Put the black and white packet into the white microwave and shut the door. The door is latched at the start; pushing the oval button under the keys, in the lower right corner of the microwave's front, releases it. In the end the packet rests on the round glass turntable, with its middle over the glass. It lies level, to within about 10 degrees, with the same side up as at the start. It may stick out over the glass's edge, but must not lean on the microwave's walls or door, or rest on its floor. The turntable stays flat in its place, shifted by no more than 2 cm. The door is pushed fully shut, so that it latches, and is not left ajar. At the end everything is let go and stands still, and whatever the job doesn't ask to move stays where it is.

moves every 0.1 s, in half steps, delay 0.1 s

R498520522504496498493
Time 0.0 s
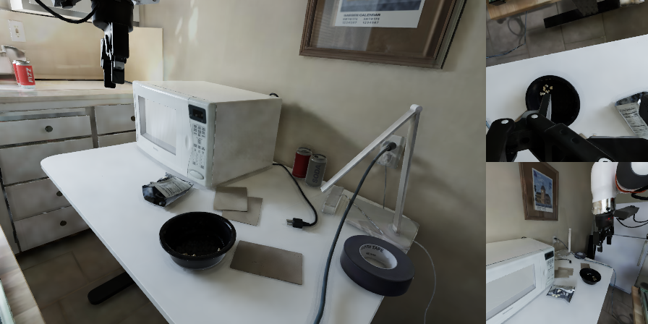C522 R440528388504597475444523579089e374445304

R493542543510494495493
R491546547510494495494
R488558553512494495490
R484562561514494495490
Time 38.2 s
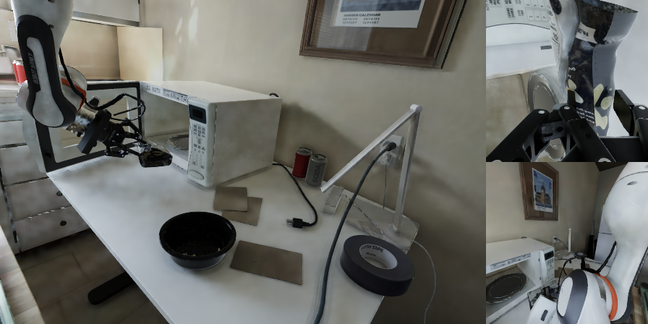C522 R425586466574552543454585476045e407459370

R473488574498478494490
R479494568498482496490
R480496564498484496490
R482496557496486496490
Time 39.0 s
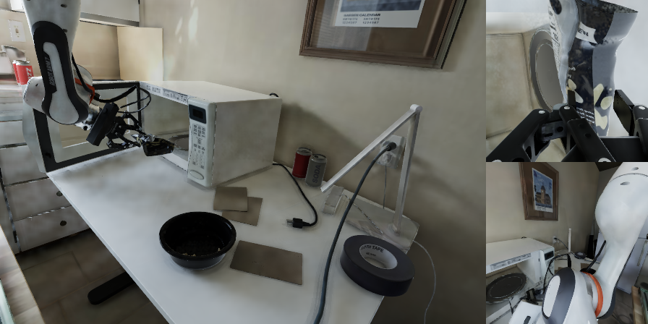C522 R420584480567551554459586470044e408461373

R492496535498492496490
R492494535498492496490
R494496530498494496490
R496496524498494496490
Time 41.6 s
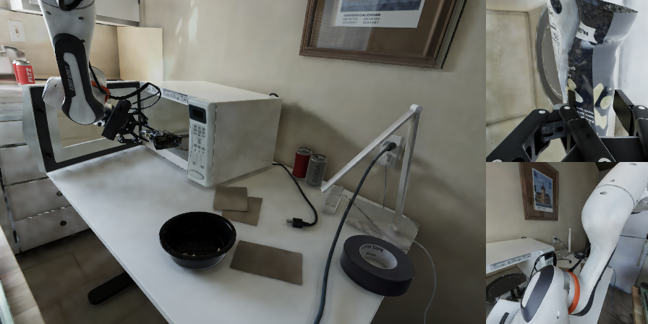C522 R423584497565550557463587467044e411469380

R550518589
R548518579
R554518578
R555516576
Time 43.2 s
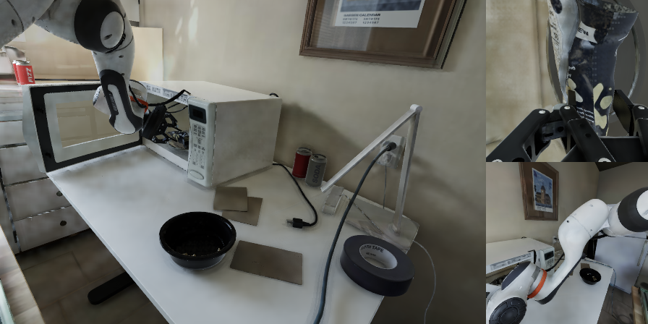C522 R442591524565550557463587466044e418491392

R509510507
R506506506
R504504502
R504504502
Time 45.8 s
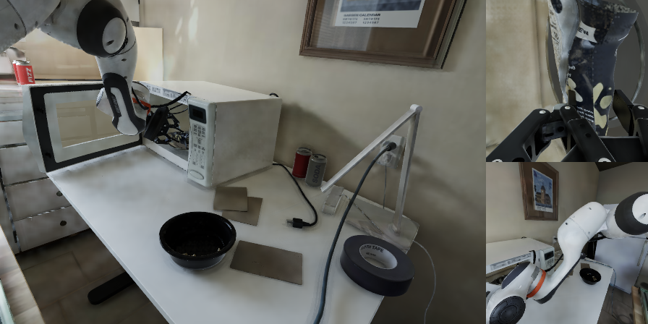C522 R444592525565550558463587467043e419493393

R498500498500498500508
R498498498500500500515
R498494498500500500509
R487480489500500500507
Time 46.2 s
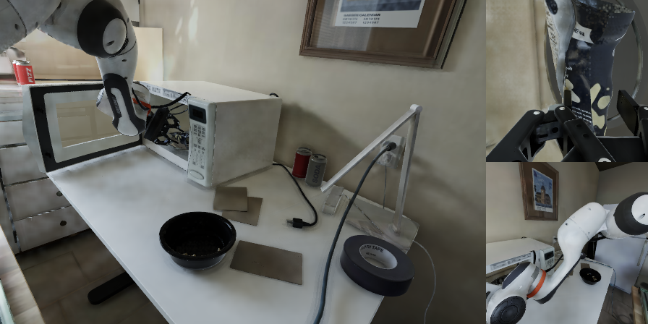C522 R444592525564550558463586466054e419493393

R474470478
R461460463
R452446447
R443428426498502500500
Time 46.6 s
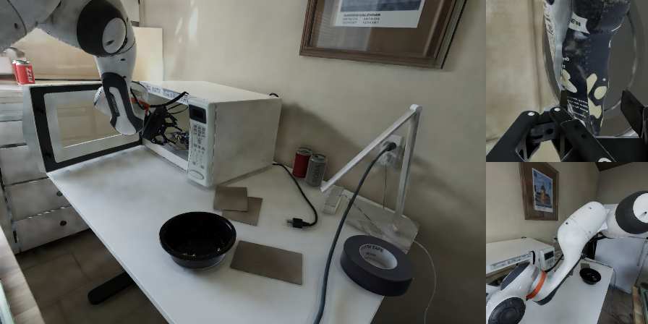C522 R440592525563551559462586466058e418491392

R440416410496504502500
R432406390492506505500
R431400377488508507500
R431398367486508507500
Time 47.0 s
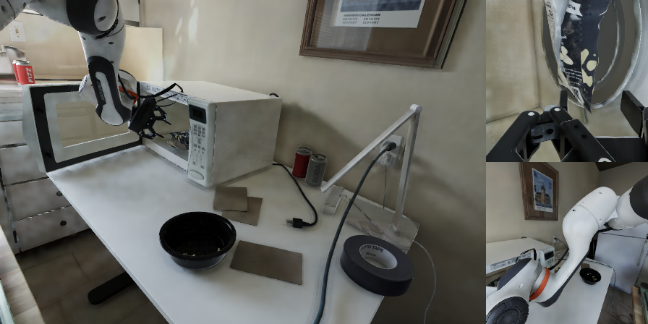C522 R429584519559555559458583464058e416481388

R458422389488506501500
R460424387488506499500
R460430387486506501500
R450426383484506503500
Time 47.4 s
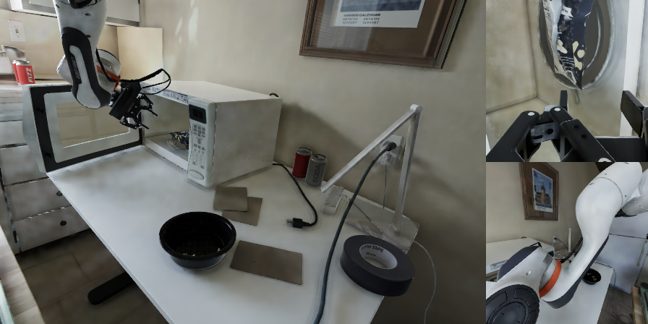C522 R418574508556561556454579461058e413469379

R467438404488504501500
R487452427492504497500
R508472443494504494500
R515486457494504494500
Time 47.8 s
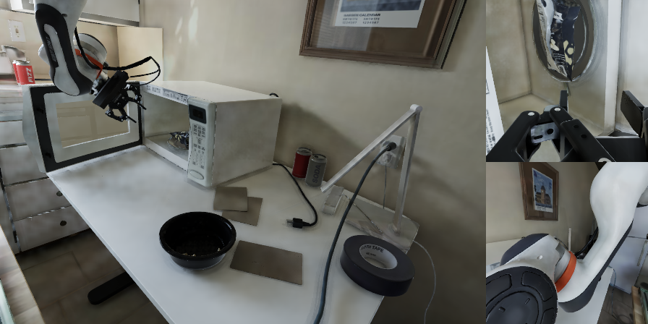C522 R411567500555564553451577458058e410461372

R515490463496504496500
R512488469496504496500
R510486471
R508484471
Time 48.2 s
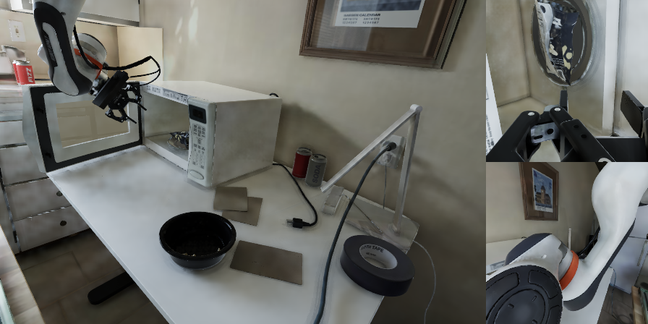C522 R412567498555565553451576457058e410460371

R508484471
R508484471
R508484471
R508484471
R508484475
R507486481
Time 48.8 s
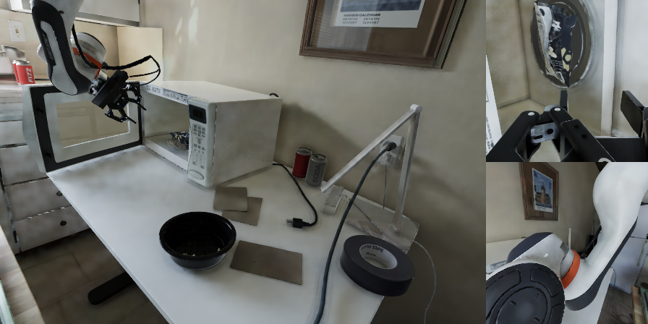C522 R412567497556565552451576457058e409459370

R505490488
R505496492
R504500496
R504500498
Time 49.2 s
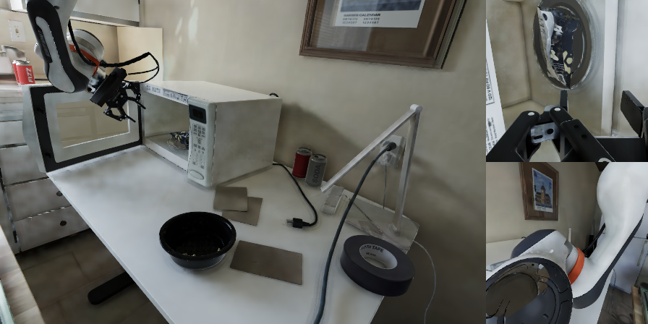C522 R412565495556565552452576457058e409458369

R504500498
R504500500
R504500500
R504498500
R504498500
R504498500
R490478503495498510490
R476458504492496523490
R461432511489494537481
R455412517489492545489
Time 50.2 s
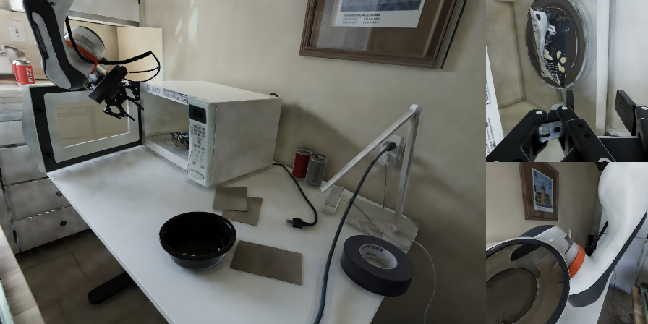C522 R410563494552571549447571454047e409457367

R451406521487490547479
R449408522487488549488
R447412522487488549478
R446414524487488549489
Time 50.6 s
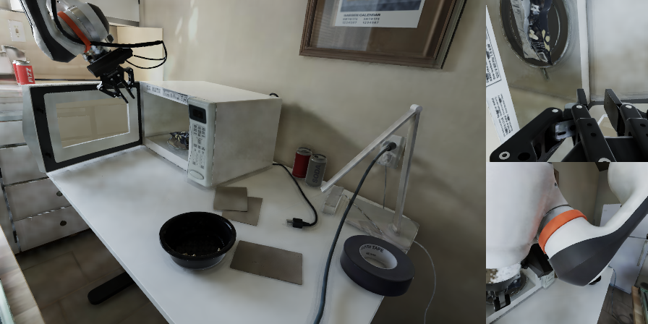C522 R403550494531585543433552447025e410452360

R438416528487488549479
R432418533485490549489
R422438538487492541487
R413458544489492537500
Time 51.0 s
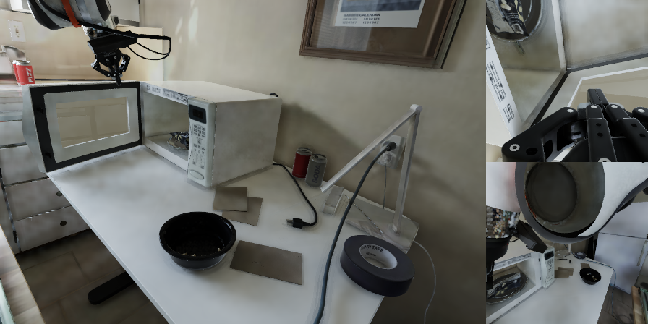C522 R393537496507592539426531440003e411451358

R409478550488494533500
R433494545490496525500
R433500549492496523500
R429502551491498521500
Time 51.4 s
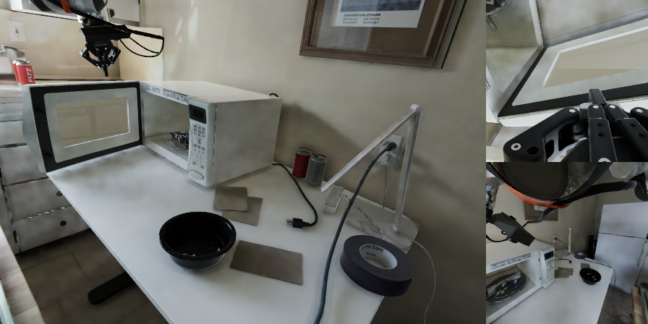C522 R380533500494593535425519437000e413454362

R418502554491498521500
R433502547491502519500
R433502549491504519500
R433504551491504519500
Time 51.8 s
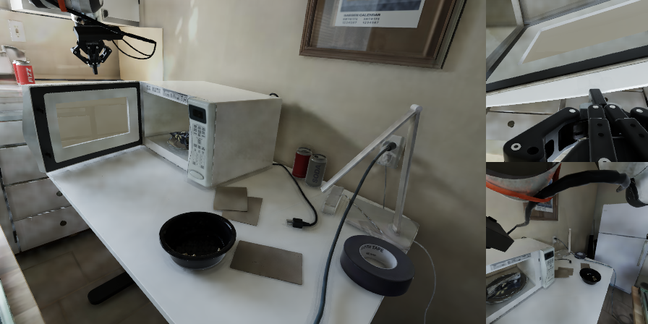C522 R368532504486593533426512434000e414459369

R424506553491504519500
R441508548491506515500e480552562
R449534546491506513500e480554562
R457558545491506511500
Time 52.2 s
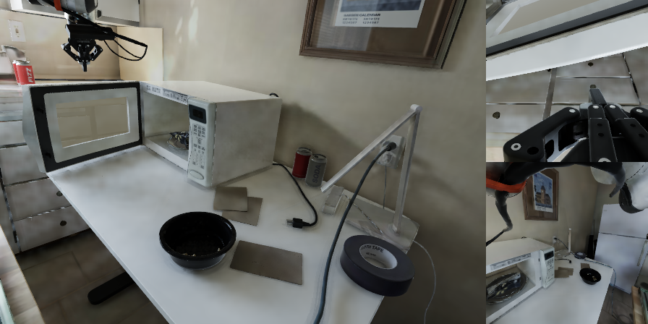C522 R357531508479593531427506432000e412464375

R469562540493506509500
R480580535492508507500
R492592535496508504500
R523574512496512500500
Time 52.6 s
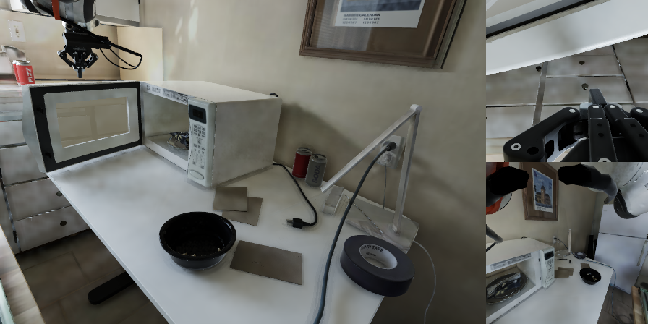C522 R351539509475593527427500431000e411468380

R549552491498514498500
R559530480498514496500
R571516461497514492500
R576508445495516492500
